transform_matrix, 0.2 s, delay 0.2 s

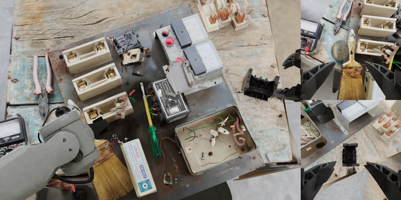R 317 -474 86, 30 34 -89, 77 -64 1, 79. L 356 91 98, 26 3 -97, 17 -99 1, 79. Camera 149 -19 946, 27 -10 -96, -35 -94 0
right matrix: 0.566 0.767 0.301 0.317 0.688 -0.641 0.340 -0.474 0.454 0.014 -0.891 0.086; gripper: 0.079
left matrix: 0.952 0.168 0.256 0.356 0.165 -0.986 0.032 0.091 0.257 0.011 -0.966 0.098; gripper: 0.079

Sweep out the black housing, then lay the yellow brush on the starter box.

right matrix: 0.552 0.792 0.262 0.312 0.716 -0.611 0.337 -0.477 0.427 0.002 -0.904 0.082
left matrix: 0.956 0.200 0.214 0.353 0.194 -0.980 0.048 0.085 0.219 -0.005 -0.976 0.095
